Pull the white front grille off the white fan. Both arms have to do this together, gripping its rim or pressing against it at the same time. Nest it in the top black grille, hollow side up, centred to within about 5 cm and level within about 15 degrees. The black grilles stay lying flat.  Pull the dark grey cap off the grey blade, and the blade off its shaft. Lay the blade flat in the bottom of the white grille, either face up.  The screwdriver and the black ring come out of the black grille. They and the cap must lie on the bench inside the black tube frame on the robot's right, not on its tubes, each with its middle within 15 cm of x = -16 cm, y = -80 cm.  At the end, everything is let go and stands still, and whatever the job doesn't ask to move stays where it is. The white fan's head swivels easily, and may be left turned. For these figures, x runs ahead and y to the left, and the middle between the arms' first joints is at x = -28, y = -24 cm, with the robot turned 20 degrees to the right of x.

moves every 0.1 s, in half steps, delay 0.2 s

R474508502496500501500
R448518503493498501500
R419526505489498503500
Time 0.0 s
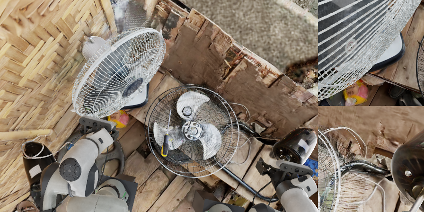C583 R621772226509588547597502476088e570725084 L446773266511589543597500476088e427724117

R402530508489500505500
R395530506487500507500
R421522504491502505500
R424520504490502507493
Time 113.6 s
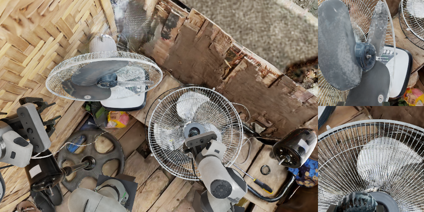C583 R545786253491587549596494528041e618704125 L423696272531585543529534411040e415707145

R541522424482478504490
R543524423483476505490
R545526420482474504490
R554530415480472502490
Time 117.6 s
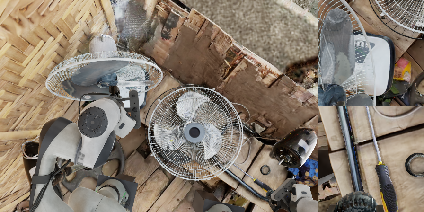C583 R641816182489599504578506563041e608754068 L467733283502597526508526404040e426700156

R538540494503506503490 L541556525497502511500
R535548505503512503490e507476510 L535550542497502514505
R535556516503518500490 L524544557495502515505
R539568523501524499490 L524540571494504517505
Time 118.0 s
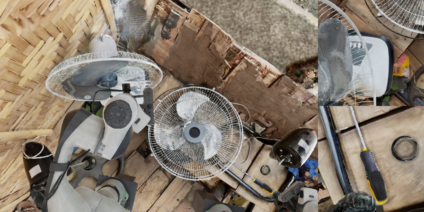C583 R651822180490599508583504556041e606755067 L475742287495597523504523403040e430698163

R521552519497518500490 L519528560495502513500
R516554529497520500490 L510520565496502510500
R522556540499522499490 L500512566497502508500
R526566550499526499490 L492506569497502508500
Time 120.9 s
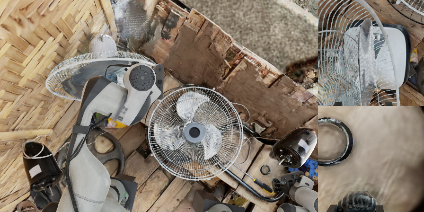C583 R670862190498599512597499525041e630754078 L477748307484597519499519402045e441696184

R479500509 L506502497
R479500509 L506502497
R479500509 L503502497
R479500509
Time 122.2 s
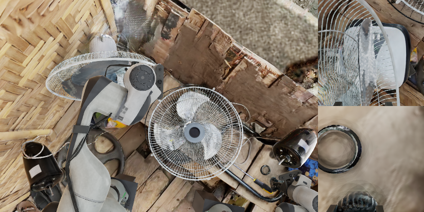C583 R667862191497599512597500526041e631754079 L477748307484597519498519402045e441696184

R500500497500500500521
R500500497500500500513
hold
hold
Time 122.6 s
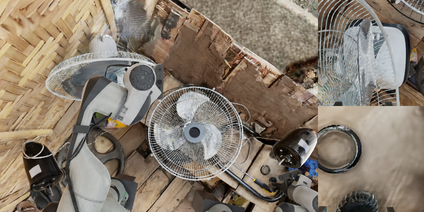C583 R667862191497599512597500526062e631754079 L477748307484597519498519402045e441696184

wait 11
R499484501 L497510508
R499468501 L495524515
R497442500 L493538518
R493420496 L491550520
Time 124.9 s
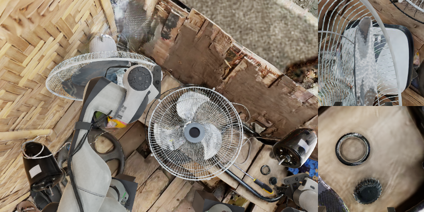C583 R664841190499599512597498524062e618747075 L476759310485597519499519402045e441696184

R477450494503496506500 L498508513
R476450498504496507500 L498506513
R477452500504496507500 L498506513
R482454501506496506500 L498506513
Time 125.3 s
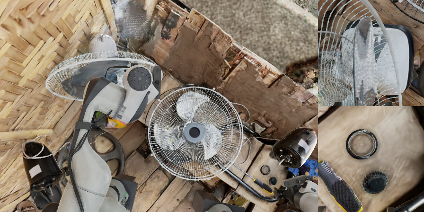C583 R661834187500600510597498524062e613745073 L476760310485597519499519402045e441696184

R483458502507496507500 L498506513
R483460502507496507500 L500504511
R483460502510496507500 L500502508
R482458504510496507500 L503498506
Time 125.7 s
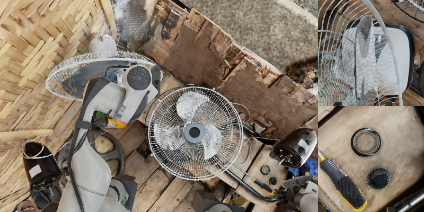C583 R659831186500600508597498524062e611744073 L475760310485597519499519402045e441696184

R482460504510496507500 L504494504
R484466507510496507500 L504494504501500501460
R487472507510496507500 L504492504501500501460
R487474507510496507500 L504494504501500501460
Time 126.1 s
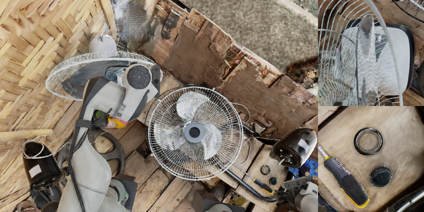C583 R659828186500600508597498524062e609744073 L475761311485597519499519402045e441696185

R489476508510496507500 L503494503501500501474
R489476508510496507500 L503494503501500501490
R489476508510496507500 L503494503501500501490
R489476508508496506500 L503494503501500501490
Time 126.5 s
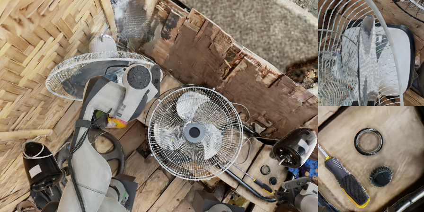C583 R658828186500600508597498524062e609744072 L475761311485597519499519402011e441696185

R489476508508496506500 L503494503
R493478507508496506500 L503494503
R493480507508496506500 L503494503
R494480506508498506500 L503494503
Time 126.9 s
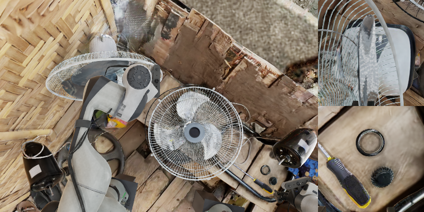C583 R658827186499600509597498524062e609745072 L475761311485597519499519402011e441696185

R494482506507498504500 L503494503
R496482507507498504500 L501494501
R496482507507498504500 L501494501
R496482507507498504500 L501494501
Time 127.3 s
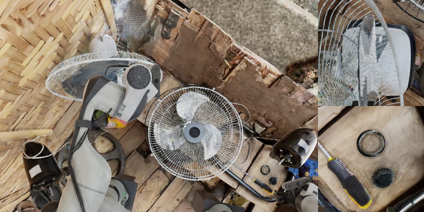C583 R658827186499600509597499525062e608745072 L475761311485597519499519402011e441696185

R496482507507498504500 L501494501
R496482507507498504500 L501494501
R496482507507498504500 L501494501
R497484506506498503500 L501494501
R498488504 L503496500
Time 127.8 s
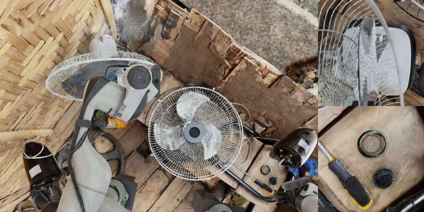C583 R657827186499600510597499525062e608746071 L475761311485597519499519402011e441696185

R503492503 L503496500
R501496501
hold
hold
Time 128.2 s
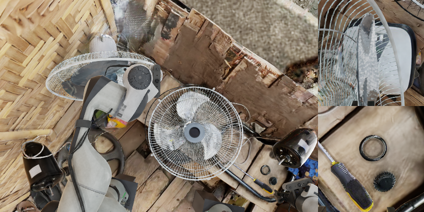C583 R657825187498599512597499525062e608749070 L475761311484597520499520402011e441696185

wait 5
L503498494
L502496487497496500490
L502494484
L502496479497494500490
L503498475497492500490
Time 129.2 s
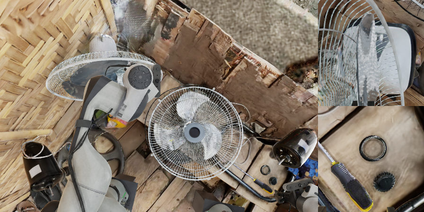C583 R657825187497599512597500525062e608749070 L475760311484597519499520402011e441696185

L503500472497492500490
L504500466497494500490
L505500462
L501502463
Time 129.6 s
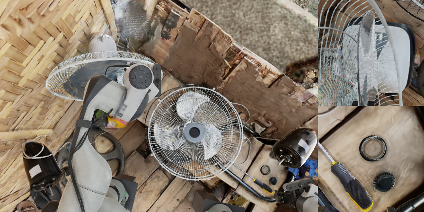C583 R657825186497599512597500525062e608749070 L475759311483597519501520402011e441696185

L498500463
L495500460
L494500459
L494500456
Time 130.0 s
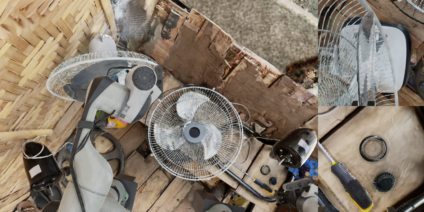C583 R657825187497599512597500525062e608749070 L477759309482597518502518402011e441696185

L494502453
L493504452
L491504450
L490506449
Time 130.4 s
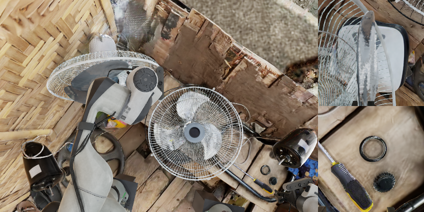C583 R657825187497599512597500526062e608749070 L477759307482597518502518402011e441696184

L488506450500500497490
L488508450
L487508449500502497490
L487510452
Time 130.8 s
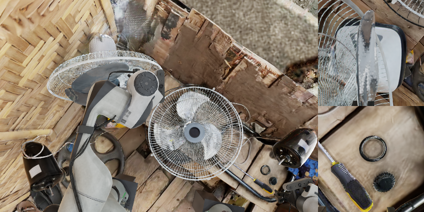C583 R657825187497599512597500526062e608749070 L478758305482597518502519402011e440696182

L484510452
L483512450
L481512454500500497490
L480514459
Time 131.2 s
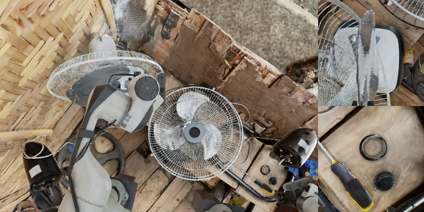C583 R657825186497599512597500526062e608749070 L479757302483597519500519402011e439696179

L480514464
L479516467
L481516471
L481516471
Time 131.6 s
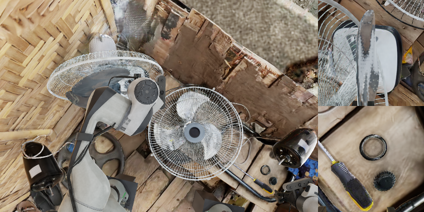C583 R657825186497599512597500526062e608748070 L479757300483597519500519402011e438696177

L482516473
L482514473
L482514473
L482514473
L482514473
L482514473
L484514474
L485516478
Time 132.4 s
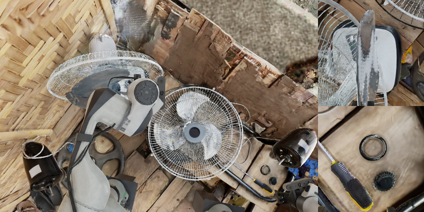C583 R657825186497599512597500526062e608748070 L479757299483597519500519402011e438696177

L489516488
L493512496
L497510503
L500508506
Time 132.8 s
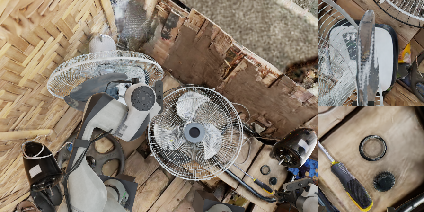C583 R657825187497599512597500526062e608748070 L477758295483597519500520402011e436696173

L500508506
L500508506
L500508506
L500506506
L500506506
L500506506
L500506506
L500506506
L500504506
L501504507
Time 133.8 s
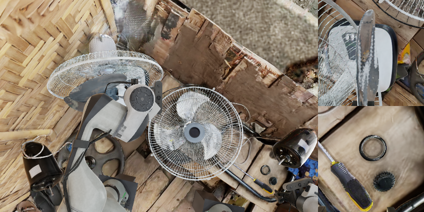C583 R657825187497599512597500526062e608748070 L476758295484597519501520402011e436696172

L503502506
L504502504
L504502504
L506500486
L508496465
L511490437497500500490
L513482413497498497490
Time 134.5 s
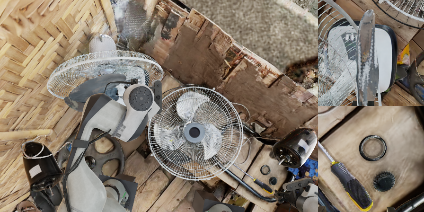C583 R657825187497599512597500526062e608748070 L477759295484597519501519402011e436696172

L507480415
L523472420495488489490
L537470426489478480490
L552470442482470473490
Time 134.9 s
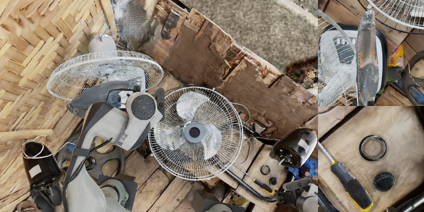C583 R657825187497599512597500526062e608748070 L480757287486597517502518402011e434697167

L559470457479466470490
L561466472478464468490
L558466480477464470490
L554470487475464468490
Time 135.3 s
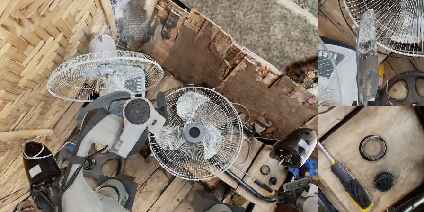C583 R657825187497599512597500526062e608748070 L487754277499600510519510402011e433697164

L553474488475464468490
L551480490474464467490
L550484488472464468490
L545490490472466468490
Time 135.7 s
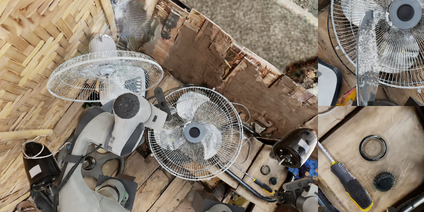C583 R657825187497599512597500526062e608748070 L496750273517599501537495407011e432697164

L543496492475466468490
L540508495475464468490
L538518499477464467490
L535528499475464466490
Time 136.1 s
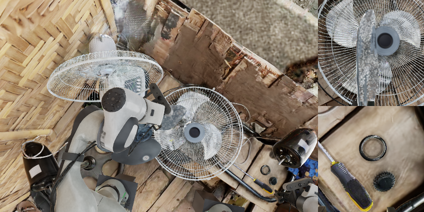C583 R657825187497599512597500525062e608748070 L503748271534594494550476417011e432697165

L533532496475464466490
L530538496475462466490
L527540496478462466490
L526546495478462466490
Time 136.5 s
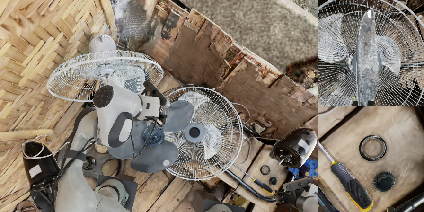C583 R657825187497599512597500525062e608748070 L509752272552585491558458430011e431697165

L523550495478464466490
L523558498478464466490
L524562499478464466490
L525568503478464466490
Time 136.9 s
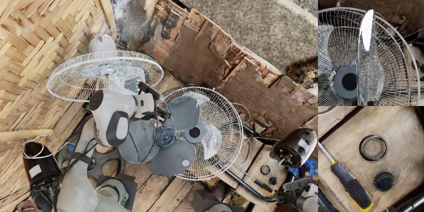C583 R657825187497599512597500525062e608748070 L514759274566575494561443445011e430698164

L528574506480468464490
L532578508480470464490
L535582511480470464490
L531564509485480476490
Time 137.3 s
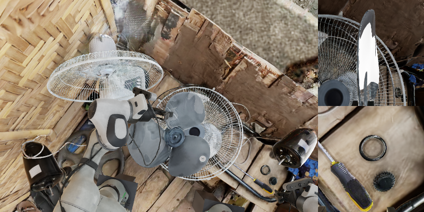C583 R657825187497599512597500525062e608748070 L517771277580560503557425467011e430698165

L534566512486482477490
L541566516484480474490
L536554515488484479490
L539568512486484477490
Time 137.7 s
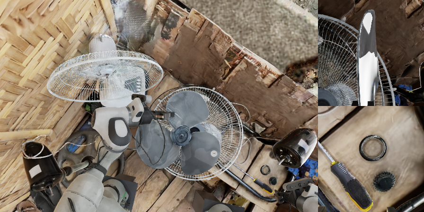C583 R657825187497599512597500525062e608748070 L520782278587548511549415481011e431697169

L541572514485480476490
L539562512488482479490
L539572509488484479490
L541574508488484479490
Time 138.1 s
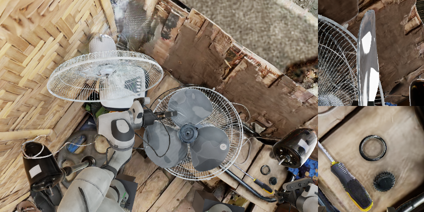C583 R657825187497599512597500525062e608748070 L524792280591538519540409493011e434696177

L541570508489486477490
L538580505490488481490
L537584506492490483490
L532568505495494486490
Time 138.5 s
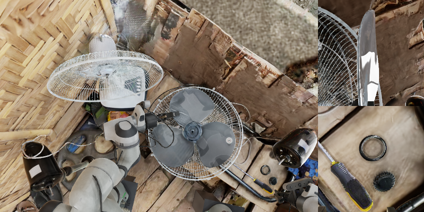C583 R657825187497599512597500525062e608748070 L528803281591531527531405503011e440696186

L525568503497498489490
L521562505500500492490
L518554507502502493490
L520546509503502494490
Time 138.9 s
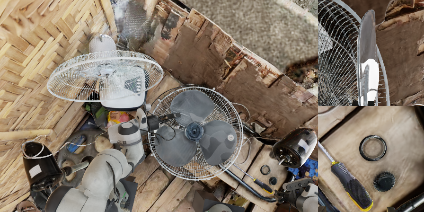C583 R657825187497599512597500525062e608748070 L530815281591527530526404508011e447698196

L520538512503502494490
L520530512504502496490
L520524512504504496490
L517520512503504494490
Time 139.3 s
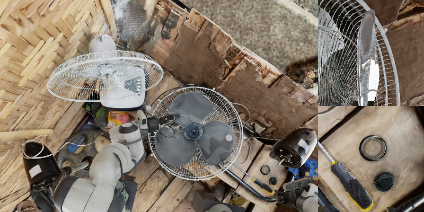C583 R657825187497599512597500525062e608748070 L530823280591527530526404508011e451701203

L517516512503502494490
L517516512
L515516510
L517514509503502494490
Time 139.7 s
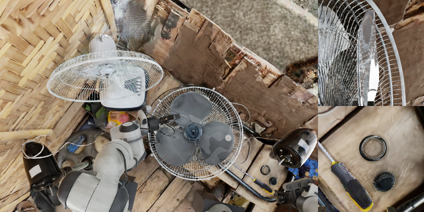C583 R657825187497599512597500525062e608748070 L530826281592527530526404508011e453702206

L517508509503504494490
L515504510503504494490
L515500510
L514498509
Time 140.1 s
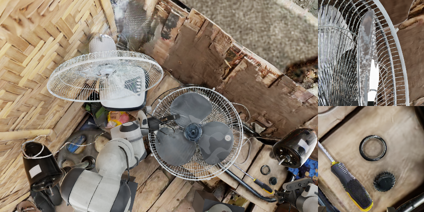C583 R657825187497599512597500525062e608748070 L530829281592527530526404508010e455703208

L514496509
L514496506
L514496506
L514496506
L514496506
L514496506
L511500506
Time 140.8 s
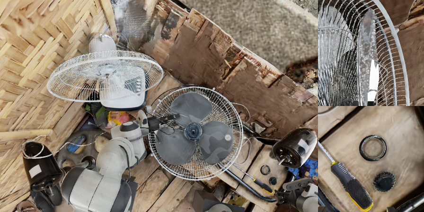C583 R657825187497599512597500525062e608748070 L530829281592526530525404508010e455704209

L508502503
L508504500
L507502496
L507500496
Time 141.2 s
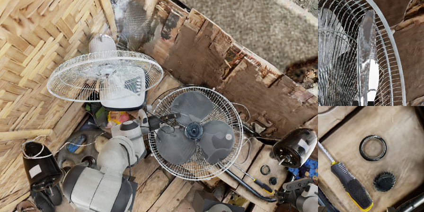C583 R657825187497599512597500525062e608748070 L531829282592524530523403507010e456704210

L506498494
L506498494
L506498494
L506498494
L506498494
L504498496
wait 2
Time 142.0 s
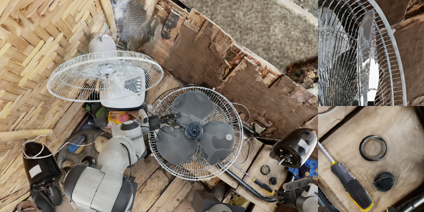C583 R657825187497599512597500525062e608748070 L532829282592524529523403507010e456705211

hold
hold
L499502499499500501540
L499504499499500501540
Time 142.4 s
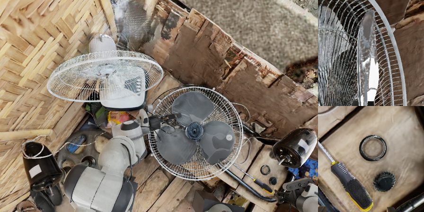C583 R657825187497599512597500525062e608748070 L532829282592524529524403506010e456705211

L499506499499500501540
L499508499499500501527
L486504494499500501515
L471500489
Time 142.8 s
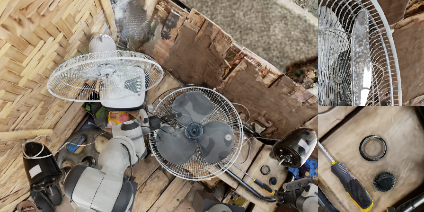C583 R657825187497599512597500525062e608748070 L532829282593524529523403506042e456705211

L449494482
L430486470
L427450465
L429412463
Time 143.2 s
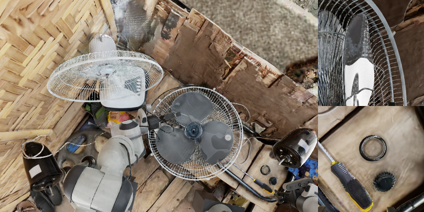C583 R657825187497599512597500525062e608748070 L530829283592524529523403506050e456705211

L444366465
L455340468
L462326467
L465324467
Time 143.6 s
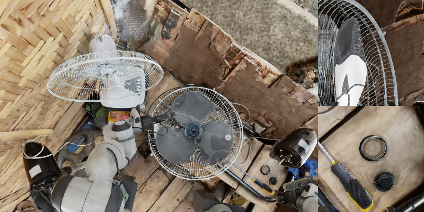C583 R657825187497599512597500525062e608748070 L522820281593524528523403507050e448700202

L468376467
L474432470
L478482471500498506500
L482512478498498507500
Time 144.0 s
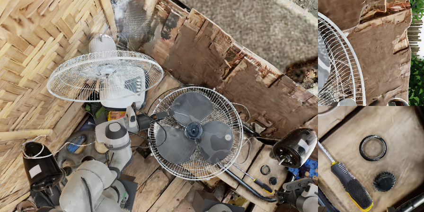C583 R657825187497599512597500525062e608748070 L520795281593522529521402506050e434696181

L485518484498498507500
L486514488498498507500
L486512491500498508500
L487510493500498508500
